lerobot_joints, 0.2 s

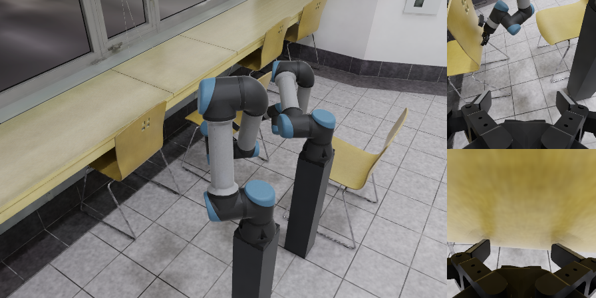R joints -235 -10 93 -210 -49 -40, 615 -674 -222, 80 -1 -61, -1 -100 -1, 85. L joints -227 -75 142 -197 -118 49, 338 -36 122, 4 -73 -69, -95 18 -24, 85. Camera -466 1230 1249, 44 -65 -62, -83 -56 0
{"right_j1.pos": -235.1, "right_j2.pos": -10.1, "right_j3.pos": 93.4, "right_j4.pos": -210.3, "right_j5.pos": -49.4, "right_j6.pos": -40.3, "right_grip.pos": 100, "left_j1.pos": -227.0, "left_j2.pos": -74.9, "left_j3.pos": 142.4, "left_j4.pos": -196.8, "left_j5.pos": -117.6, "left_j6.pos": 49.1, "left_grip.pos": 100}

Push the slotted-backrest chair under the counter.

{"right_j1.pos": -233.2, "right_j2.pos": -9.3, "right_j3.pos": 89.0, "right_j4.pos": -208.4, "right_j5.pos": -50.3, "right_j6.pos": -38.8, "right_grip.pos": 100, "left_j1.pos": -227.0, "left_j2.pos": -74.9, "left_j3.pos": 142.4, "left_j4.pos": -196.8, "left_j5.pos": -117.6, "left_j6.pos": 49.1, "left_grip.pos": 100}
